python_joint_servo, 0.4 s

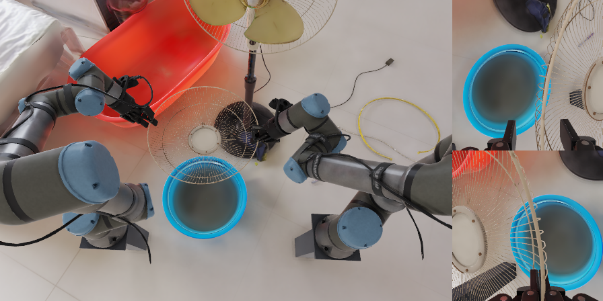R joints -41 -88 -140 -16 110 57, 323 -108 575, 3 52 -85, -4 -85 -52, 4. L joints -70 -83 -128 -77 64 32, 370 287 585, -10 -52 -85, -10 -84 53, 46. Camera -158 -13 1544, 41 1 -91, 4 -100 1
right.servo_j([-0.711, -1.537, -2.446, -0.275, 1.928, 0.989])
right.gripper.move(0.004)
left.servo_j([-1.218, -1.442, -2.242, -1.352, 1.117, 0.562])
left.gripper.move(0.046)

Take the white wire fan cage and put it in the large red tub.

right.gripper.move(0.000)
left.servo_j([-1.223, -1.453, -2.258, -1.327, 1.108, 0.559])
left.gripper.move(0.044)
